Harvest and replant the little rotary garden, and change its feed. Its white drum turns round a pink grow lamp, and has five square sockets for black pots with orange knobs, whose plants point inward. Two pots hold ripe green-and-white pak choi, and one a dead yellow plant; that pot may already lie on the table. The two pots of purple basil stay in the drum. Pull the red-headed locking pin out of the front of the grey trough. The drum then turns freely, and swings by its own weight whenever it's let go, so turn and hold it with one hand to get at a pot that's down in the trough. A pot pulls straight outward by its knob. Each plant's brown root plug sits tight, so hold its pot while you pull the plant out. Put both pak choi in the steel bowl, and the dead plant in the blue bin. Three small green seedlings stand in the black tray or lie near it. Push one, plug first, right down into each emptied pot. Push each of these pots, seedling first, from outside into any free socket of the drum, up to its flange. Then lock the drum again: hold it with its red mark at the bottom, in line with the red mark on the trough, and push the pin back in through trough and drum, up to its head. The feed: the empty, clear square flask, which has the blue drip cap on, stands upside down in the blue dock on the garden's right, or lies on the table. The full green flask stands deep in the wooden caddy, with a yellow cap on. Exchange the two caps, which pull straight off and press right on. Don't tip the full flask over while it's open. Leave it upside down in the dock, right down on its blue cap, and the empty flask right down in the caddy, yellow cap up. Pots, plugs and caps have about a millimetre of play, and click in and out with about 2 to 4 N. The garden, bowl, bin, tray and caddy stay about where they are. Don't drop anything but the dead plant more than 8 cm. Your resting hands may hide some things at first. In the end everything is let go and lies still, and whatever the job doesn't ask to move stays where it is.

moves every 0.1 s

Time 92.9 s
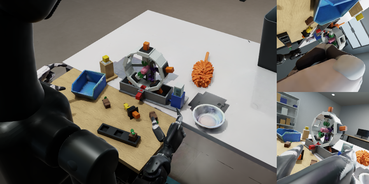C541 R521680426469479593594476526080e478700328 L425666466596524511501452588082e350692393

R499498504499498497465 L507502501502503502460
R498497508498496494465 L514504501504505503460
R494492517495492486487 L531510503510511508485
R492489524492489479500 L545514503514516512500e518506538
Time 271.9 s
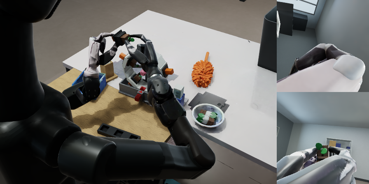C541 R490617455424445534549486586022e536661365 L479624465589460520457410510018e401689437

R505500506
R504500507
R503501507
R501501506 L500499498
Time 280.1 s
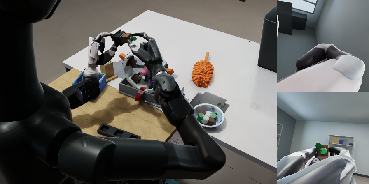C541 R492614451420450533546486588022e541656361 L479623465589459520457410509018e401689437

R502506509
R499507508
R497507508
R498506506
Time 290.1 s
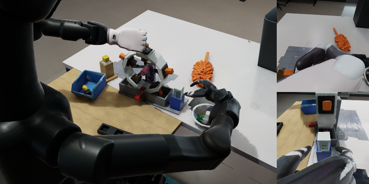C541 R547678459421540547551501586050e545647363 L505646486547558566583497444018e401617477

L500503500
L499503501
L499502500
L499502500
L499502501
L499502501
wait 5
R496502503 L500501500500500501533
R491504505 L500501500500500500533
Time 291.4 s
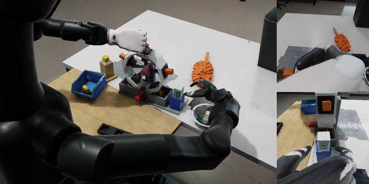C541 R547679459421540547552501586050e544648364 L505648485546559566583498444032e401617477

R484507508 L497496495500500500520
R481508510 L496486491500500498505
R482509509 L496476487502497499500
R484508508 L496467487504493500500
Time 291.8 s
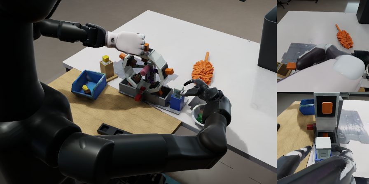C541 R541681463421540547551500586050e543649366 L502647482541560568585501447042e400616477

R488507506 L500467484498494497500
R490506505 L501473484490495494500
R494504502 L497482485478494492500
R497502501 L494487483469494490500
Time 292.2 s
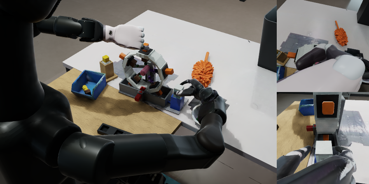C541 R538682465421540546551501586050e542651367 L501640474541572556588484456042e400615477

L490491484465494490500
L488495484463494491500
L487497486462496491500e481537500
L487497487461497490500e480543498
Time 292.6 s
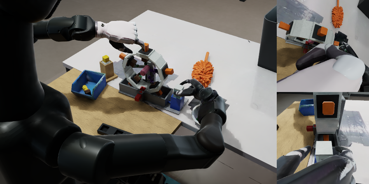C541 R537682465421540546551501586050e542651367 L497639467546586520588459474042e394623477

L486500490460498489500
L486502492461498489500
L484502495461498489500
L484502497461498490500
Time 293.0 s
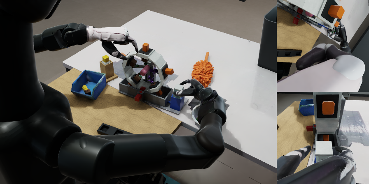C541 R537682465421540547551501586050e542651367 L491639460559573466579439508042e385642474

L483503498461498490500
L483503498461499489500e483548479
L483504500461501489500e486549475
L483504501460502489500
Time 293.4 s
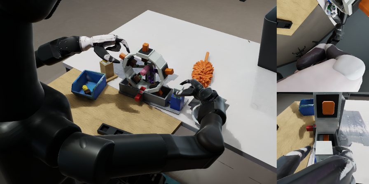C541 R537682465421540547551501586050e542651367 L485638459565540436572441536042e379657468

L482503504461502488500
L482504505462502487500
L482504509462503485500
L482504511463504483500
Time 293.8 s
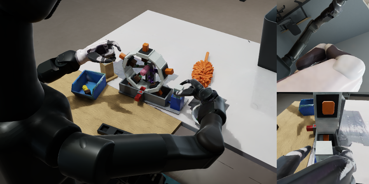C541 R537682465421540547551501586050e542651367 L476638461562480424564458564042e377674455

L482505515466503481500
L482504518468502479500
L485504519475501480500e524533459
L488503518481499482500e529528462
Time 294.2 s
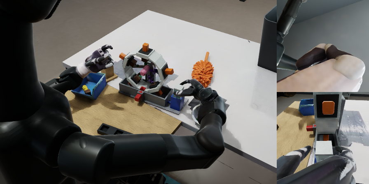C541 R537682465421540547551501586050e542651367 L470639466549441436558468574042e381686442

L491499515486498486500
L494499510492498491500
L497498506497499495500e513506489
L498497504e510504493
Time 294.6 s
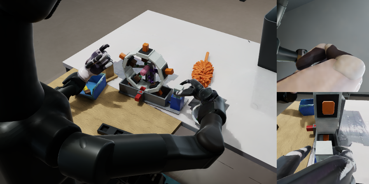C541 R537682465421540547551501586050e542651367 L466639470540426446552470580042e387691435

L500497502
L501498501
L500498502
L500497501
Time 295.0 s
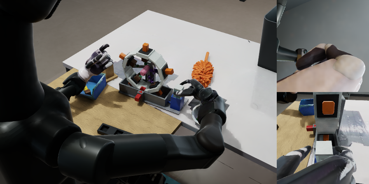C541 R537682465421540547551501586050e542651367 L466639470540426446552470580042e388692434

L500498501
hold
hold
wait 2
R500500500500499500460 L502497498
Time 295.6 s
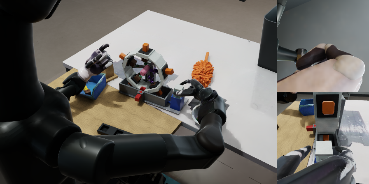C541 R538682465421540547551501586041e542651367 L466639471540426446552470580042e389692434

R500500500500499500460 L503494496
R500500500501500500472 L504491494
R499500499500500500473 L505490493e510503492
R499496499500499500473 L505491493e512504491
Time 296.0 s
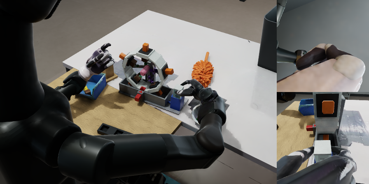C541 R537683465421540547551501586031e542651367 L468637468541427446553470580042e390692432

R500492500500499500473 L503491496
R499487500 L501495498
R498484500 L501498500
R499480500
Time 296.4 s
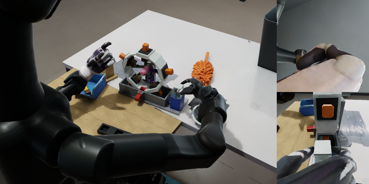C541 R537680464421541546551501586031e543649366 L469635467540426446553470580042e392693431

R499478500
R499476501
R500475501 Le505502496
R500469501 Le505502495
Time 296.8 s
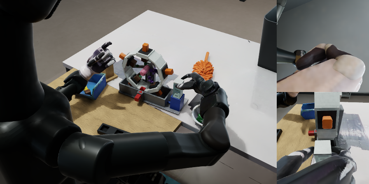C541 R537673464421541545550502586031e545645365 L469635468541426447552471580042e393693431

R500463500
R503459496
R505459491
R500466481502499508490
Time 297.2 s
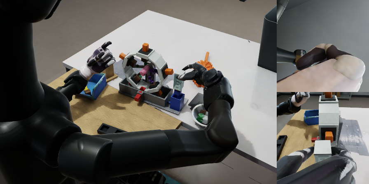C541 R536660462419539545549503587031e548640362 L469635468540426447552471580042e393693430

R495472474502497516490
R482473471508494518490
R471472471515493518490
R457469481524496516490
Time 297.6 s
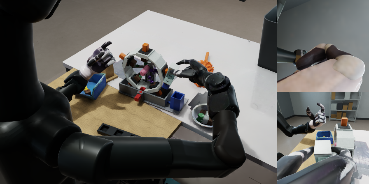C541 R528646452410512542542499591031e549645354 L469635468540426446552471580042e393693430

R451470492529500514490
R443471496528499521490
R441470497527498527490
R445470496524497530490
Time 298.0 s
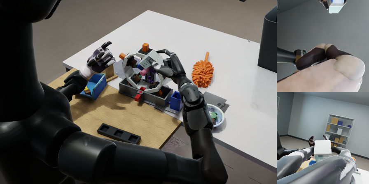C541 R508632451413471540547476585031e539663353 L469635468540426446552471580042e393693430

R448469494522495531490
R457472493518496526490
R464475493515497522490
R477481494510498515490
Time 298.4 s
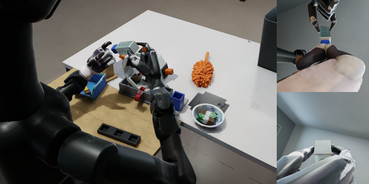C541 R492622449426437526551473581031e524678361 L469635468540426446552471580042e393693430

R486487496507499510490
R495493497504500505490e482511506
R500496498502500503490e488508503
R501498499
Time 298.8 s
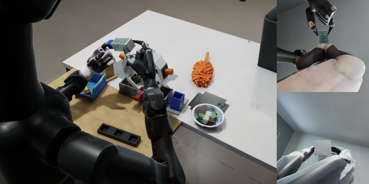C541 R490620448431432522553472580031e518681363 L469635468540426446552471580042e393693430

hold
hold
hold
hold
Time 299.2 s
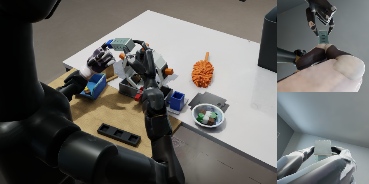C541 R490620448431431522553472580031e518681363 L469635468540426446552471580042e393693430

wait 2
L502497497500501500500
L504494495500502501500
L508489492
L510486491500502501500
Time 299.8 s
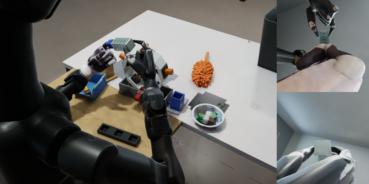C541 R490619448431431522553472580031e518681363 L471632465540426446554471579043e394693430

L509485490
L507487491
L505490493
L504492494
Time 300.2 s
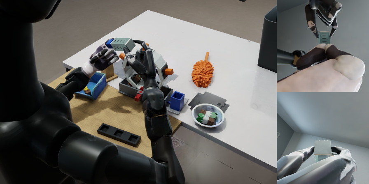C541 R490619448431431522553472580031e518681363 L473628462540427445555471578043e396693431

L503495497
L502498499
hold
hold
hold
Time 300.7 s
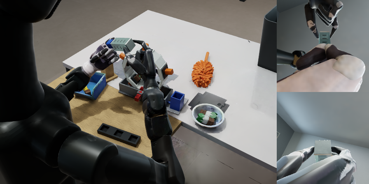C541 R490619448431431522553472580031e518682363 L474627462539427445555471578043e397693431

L500499500500500500460
L500499500500500500460
L500500500500500500480
L500500500500500500480
L500500500500500500480
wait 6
R500500500500500500527
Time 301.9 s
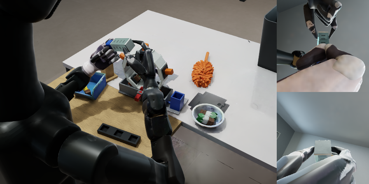C541 R490620448431432522553472580032e518682363 L474627462540426445555471578024e397692431

R500500500500500500527
R500500500500500500518
R499500500500499499505
hold
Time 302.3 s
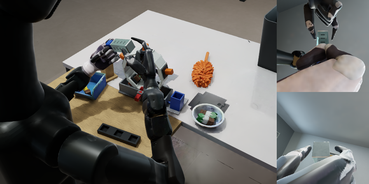C541 R490620448431431522553472580049e518682363 L474627462540426445555471578024e397692431

hold
hold
R504503497
R510506494
R520509490 L495502504
